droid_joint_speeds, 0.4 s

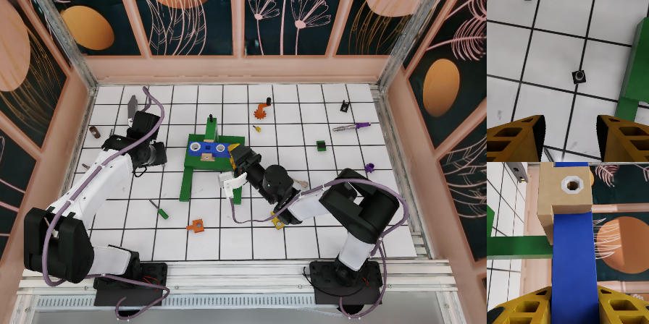R joints 49 100 31 69 8 -90, 314 18 186, 75 66 1, 0 -1 100, 24. L joints -16 78 59 -44 -14 -24, 320 259 150, 48 12 -87, 21 -98 -2, 37. Camera -167 -5 967, 49 -1 -87, -1 -100 1

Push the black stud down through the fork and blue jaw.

[0.00, 0.00, 0.00, 0.00, 0.00, 0.00, 1.00, -0.07, 0.19, -0.04, 0.17, -0.08, -0.26, 0.61]
